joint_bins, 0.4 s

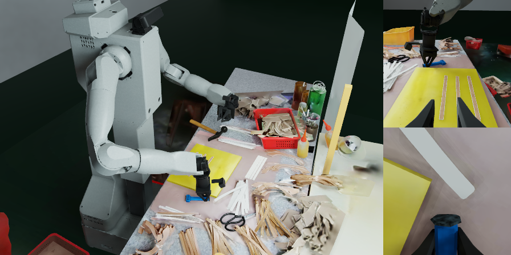R joints -44 -57 79 99 -104 -49 -40, 498 -255 16, 14 4 -99, 31 -95 0, 20. L joints -1 41 -15 -91 39 -9 83, 438 185 181, -10 -100 -1, -100 10 0, 22. Camera 884 -1516 1327, -28 78 -56, 94 34 0

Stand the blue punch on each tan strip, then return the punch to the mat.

115 128 144 126 124 133 131 0 128 128 128 128 128 128 128 63
